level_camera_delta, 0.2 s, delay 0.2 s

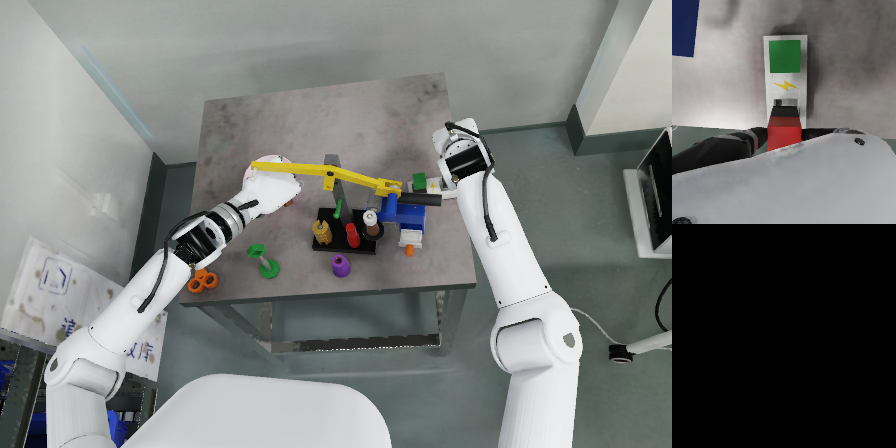R 100 821 535, -17 99 -4, -7 2 100, 24, tips -39 127 189, -45 170 207, -50 121 152, -70 125 143, -91 130 136. L -232 818 500, 1 91 41, 82 -24 51, 20, tips 22 100 201, 22 157 213, 33 118 159, 55 122 155, 77 127 151. Camera 908, -13 88 46, 99 15 0

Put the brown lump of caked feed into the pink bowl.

R496501501500500499476t500500500i500500500 L479493547494495498480t500500500
